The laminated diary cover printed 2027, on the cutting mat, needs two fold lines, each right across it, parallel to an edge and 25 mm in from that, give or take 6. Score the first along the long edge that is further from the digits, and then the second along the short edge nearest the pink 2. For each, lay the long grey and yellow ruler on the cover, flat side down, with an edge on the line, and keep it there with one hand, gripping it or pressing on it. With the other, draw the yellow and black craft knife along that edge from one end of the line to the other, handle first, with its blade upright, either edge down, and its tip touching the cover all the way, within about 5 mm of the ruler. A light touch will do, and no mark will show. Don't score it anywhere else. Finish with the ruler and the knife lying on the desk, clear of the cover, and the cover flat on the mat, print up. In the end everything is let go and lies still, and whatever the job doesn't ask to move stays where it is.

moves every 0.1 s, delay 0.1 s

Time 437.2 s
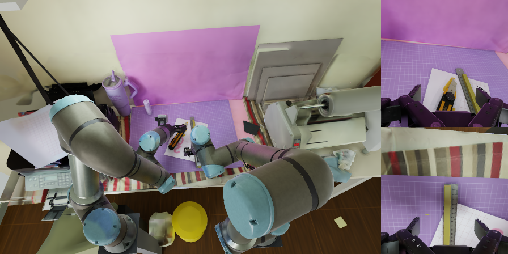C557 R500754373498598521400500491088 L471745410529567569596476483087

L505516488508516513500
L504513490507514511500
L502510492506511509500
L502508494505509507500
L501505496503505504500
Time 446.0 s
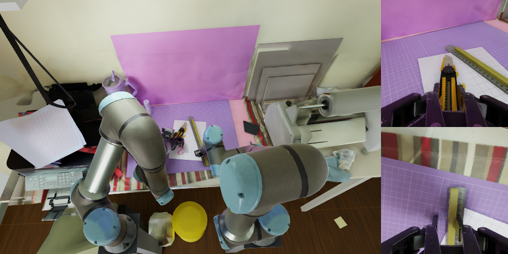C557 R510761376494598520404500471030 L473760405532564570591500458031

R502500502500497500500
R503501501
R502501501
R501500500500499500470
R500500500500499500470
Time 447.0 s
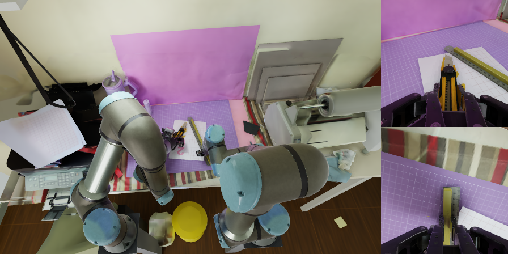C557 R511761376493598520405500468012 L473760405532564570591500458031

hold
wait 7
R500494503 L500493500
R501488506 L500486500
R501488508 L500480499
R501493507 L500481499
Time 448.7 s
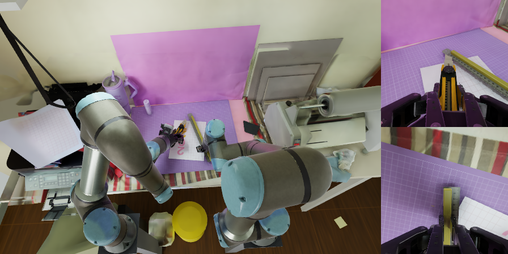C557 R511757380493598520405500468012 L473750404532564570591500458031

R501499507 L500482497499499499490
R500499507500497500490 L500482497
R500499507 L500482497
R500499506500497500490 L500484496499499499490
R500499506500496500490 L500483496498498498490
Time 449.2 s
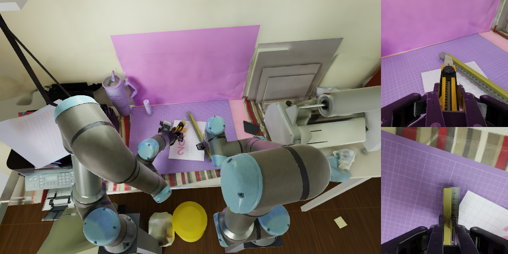C557 R511756383493598520406500465012 L473743403532565569591499459031

R500500507500494500490 L500483495498498497490
R500500507500494500490 L500483494498498497490
R500500507500494500490 L500484494498498497490
R500500506500493500490 L501483494497498497490
R500501507500492500490 L502484494497498497490
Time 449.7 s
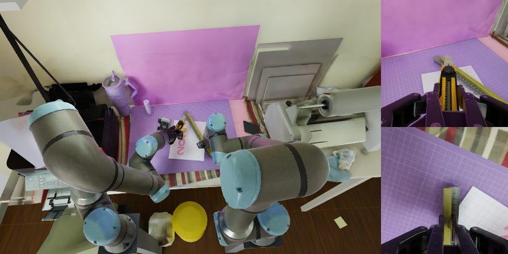C557 R511756386491598519410500457012 L473736401532566568592494462031

R500500507500492500490 L503484493497497497490
R500500507500492500490 L503484493497497497490
R500500506499493500490 L502483493498497497490
R500501506499492500490 L503484493497497497490
R500501507500492500490 L505485492497497496490
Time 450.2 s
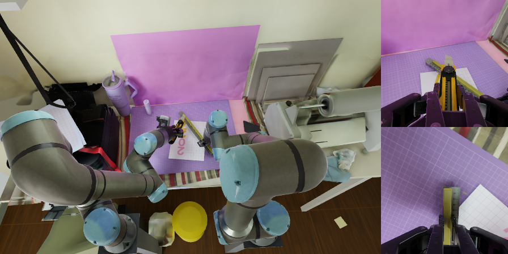C557 R511756389489598517416500445012 L474729397532568566594488467031

R500501507500491500490 L505485492497497496490
R500500508500492500490 L506485491497497496490
R499500507500493500490 L505487492498498497490
R499501510500489501490 L506488493496496495490
R499501513500484501490 L507489492494495494490
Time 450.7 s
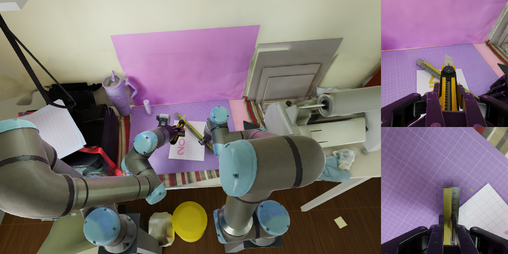C557 R510756392486598516424500436012 L476724394532570564594482472031

R499501516500480500490 L509489492492493492490
R499501516500481500490 L510490492492493493490
R499501510500488500490 L507493496495495495490
R499501511500488500490 L507494495495496495490
R498501511500486500490 L508495495495495494490
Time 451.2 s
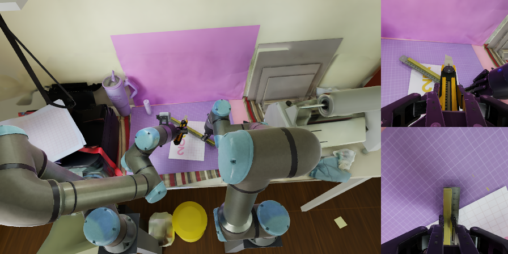C557 R510756398482598512442500419012 L479721391533573560594471483031

R498502516499480500490 L512494494493493492490
R498502516499481500490 L513494495493493492490
R499502511500487500490 L509496497495496495490
R498501510500488500490 L509497498495496495490
R498502511500486500490 L511498499494495495490
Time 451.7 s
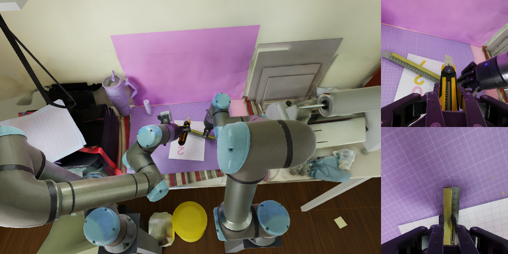C557 R509757404480598507464500407012 L483719389536575556592461494031

R497502516500481500490 L514499499493493493490
R497502515500480501490 L514501500493493493490
R497501516500480501490 L513502501493493492490
R497502516500481500490 L514502502492493492490
R496502516500481500490 L513503504492493492490
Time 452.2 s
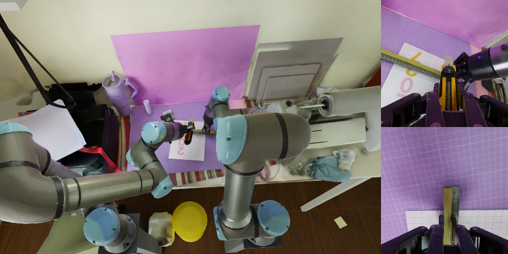C557 R508757410478598501492500400012 L489720389538577552587451508031

R496502515500481500490 L513504505492493493490
R495502515499480500490 L512504506492493493490
R495502515500480500490 L512504506492493492490
R495502514500480500490 L511505506492493492490
R495502513500480500490 L510505507493493492490
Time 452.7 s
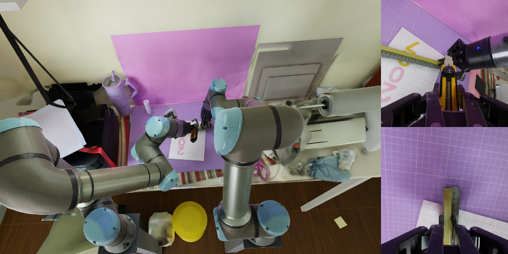C557 R506758418479598495522500402012 L495722391542578546579443524031

R495502512499481500490 L510505508493493493490
R495502511500481500490 L510505508493493493490
R496502510500481500490 L509505508492493493490
R496502509500480500490 L508506509492493492490
R496502508499480500490 L508506510492493492490
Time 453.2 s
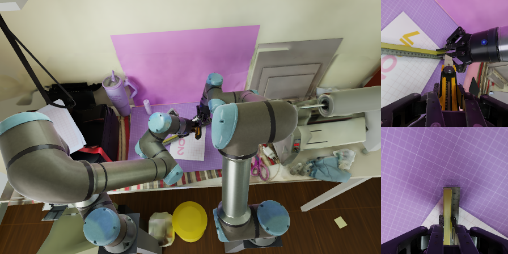C557 R504758423481598488553500415012 L499725394547578542567438540031

R496502507500480500490 L508506510493493492490
R497502506500480500490 L507506510493493493490
R497502505500480500490 L507506510492493493490
R497502505500481500490 L507506510492493493490
R497502505500481500490 L506506510492493492490
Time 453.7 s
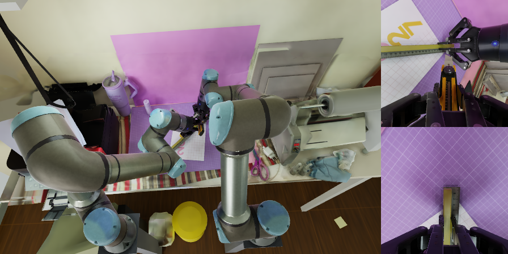C557 R503758426485597483574500433012 L502728398551577538556437553031

R498502504500481500490 L505507511493493492490
R498501503499480500490 L505506511492493492490
R498501503500480500490 L505506511492493493490
R498501503500480500490 L504505510492493493490
R498502502500481500490 L503505510493493493490
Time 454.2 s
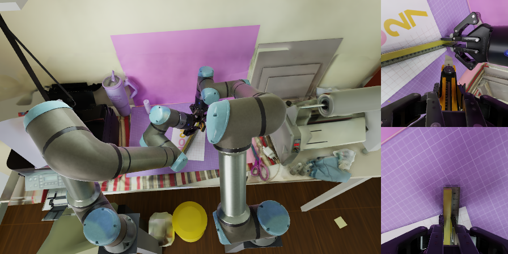C557 R502759428491597480591500459012 L504731403556575535542438566031

R498502502499482500490 L503505509493493492490
R498502502500485500490 L503504509493493492490
R499502502500487500490 L502504508493494493490
R499502502500489500490 L502503507493494494490
R498501502499491500490 L501503507493494494490
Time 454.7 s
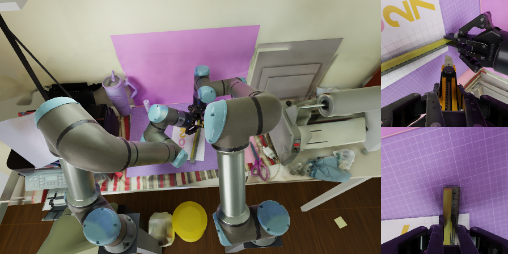C557 R502759429496597478598500482012 L505733407561572533528442576031

R498501502500494500490 L502503506494494494490
R498501502500496500490 L501503506495495494490
R498502503 L501502505495496495490
R497503503 L501501506495496495490
R498502502 L501501505496496496490
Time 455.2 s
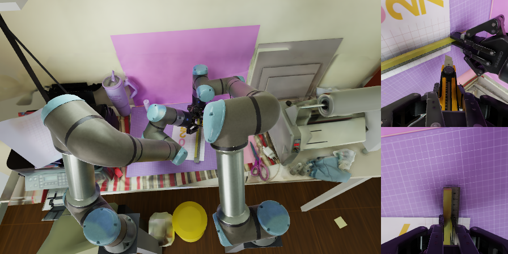C557 R501759430498597478600500490012 L506735409565569531516447583031

R499502501 L501502505497497497490
L501502504498497497490
L501501504498498497490
L500501503498498498490
L500502503498499499490
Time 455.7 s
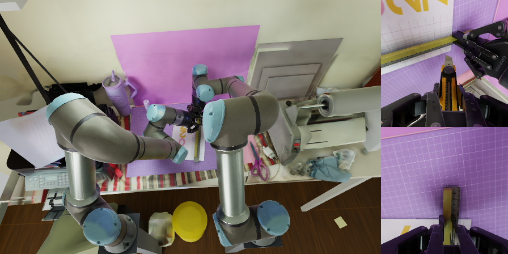C557 R501759431498597478600500490012 L506736411567568531510450586031

L500501503
L500501503499499499490
L500500503
L501501504
L501501504
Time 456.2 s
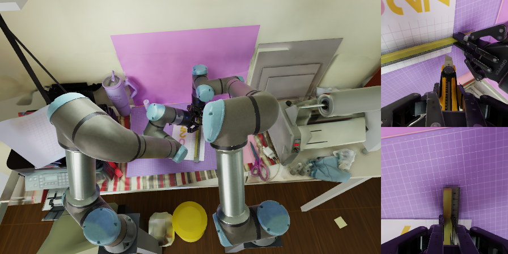C557 R501760431498597478600500490012 L506736412567568531508452587031

L500501503
L500501503
L500501503
L500501503
L500501503
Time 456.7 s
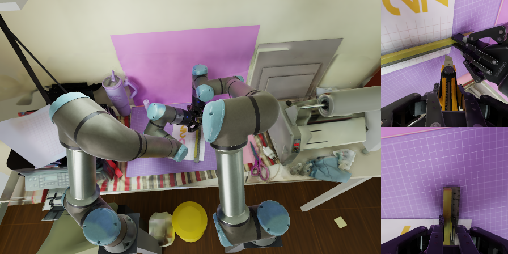C557 R501760431498597478600500490012 L506737413567568531508452587031

L500500503
L500500504
L500500503
L500501503
hold
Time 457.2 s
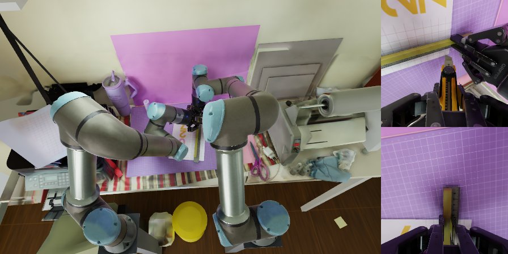C557 R501760431498597478600500490012 L506738414567567531508452587031

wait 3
L500500503
R500501501 L499502504
L499503505
R500501502 L498503504
L499502504
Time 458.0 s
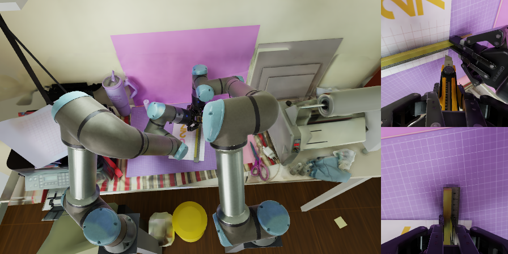C557 R501760431498597477600500490012 L506739415567567531508452587031

R500501502 L499502504
R500501501500501500490 L499502503
L499501503
R500501501 L499502502
L499502503
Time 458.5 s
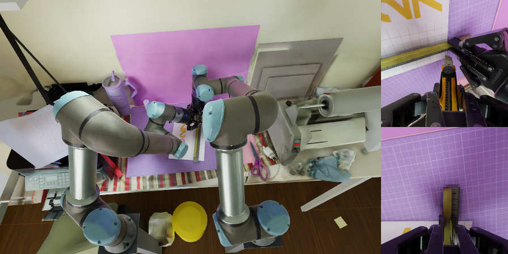C557 R500760431498597478599500490012 L505739417567567531508452587031

L499502503
R501501501 L499501503
L500501502
L499501502
R500501501 L500502501
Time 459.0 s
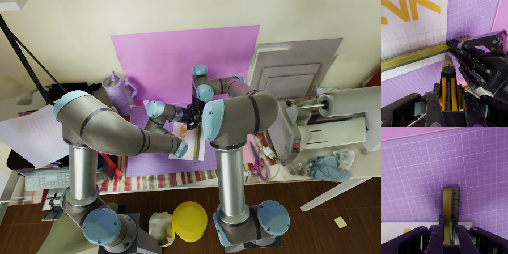C557 R501761432498597478599500490012 L505740418567567531508452587031

R500502501 L499503500
R500503500 L500503500
R500503500 L500502500
R500503499 L500503500
R500502499
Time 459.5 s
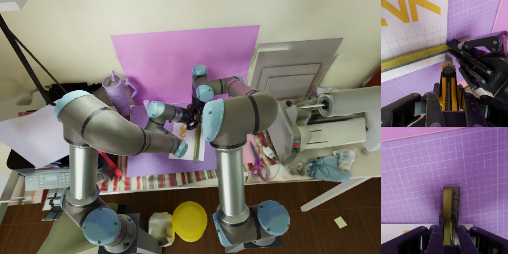C557 R501761432498597478599500490012 L505741418567567531508452587031

hold
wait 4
L499501500
R500502499 L499502500
R500502499 L498503501
R500502499 L498503501
